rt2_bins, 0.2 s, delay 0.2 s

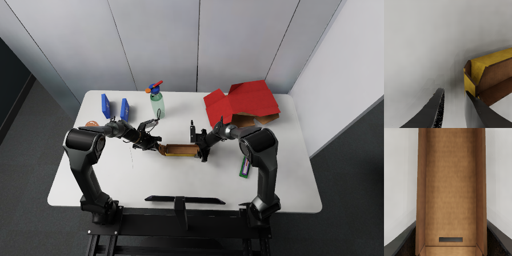R 290 -58 16, 1 45 -89, 100 0 1, 53. L 291 137 36, 2 -53 -85, 0 -85 53, 17. Camera -158 -40 978, 51 1 -86, 2 -100 0

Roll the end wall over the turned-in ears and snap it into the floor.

0 128 128 128 128 128 128 130 128 121 130 128 129 128 207
